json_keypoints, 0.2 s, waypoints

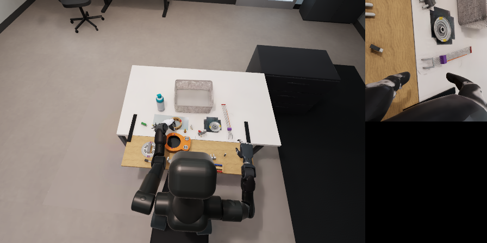R 428 -323 176, 62 32 -72, 77 -6 63, 48, tips -17 87 169, -16 156 178, -33 104 137, -39 104 115, -53 104 115. L 592 121 56, -12 -71 -69, 99 -5 -13, 10, tips 42 113 146, 40 154 144, 50 116 106, 63 116 91, 86 113 82. Camera -88 29 1286, 52 3 -86, 8 -100 2
{"right": {"points": [354.4, -361.5, 262.8, 402.1, -321.0, 155.0, 454.3, -324.9, 197.8], "thumb": [-17.0, 87.3, 168.9], "index": [-16.1, 155.5, 178.0], "middle": [-33.4, 104.4, 136.7], "ring": [-38.9, 104.2, 115.3], "little": [-53.5, 103.9, 114.7]}, "left": {"points": [606.7, 206.6, 139.1, 606.5, 120.3, 54.4, 576.8, 121.8, 58.2], "thumb": [41.5, 112.9, 145.8], "index": [40.4, 154.5, 143.7], "middle": [49.9, 116.3, 106.3], "ring": [62.6, 115.7, 91.1], "little": [85.6, 113.3, 82.0]}}

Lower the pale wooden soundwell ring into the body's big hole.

{"right": {"points": [355.1, -361.8, 263.2, 401.3, -321.0, 154.5, 455.5, -325.1, 198.4], "index": [-16.1, 155.2, 178.0]}, "left": {"points": [606.2, 207.6, 140.6, 602.6, 120.7, 57.4, 582.7, 121.5, 59.7]}}
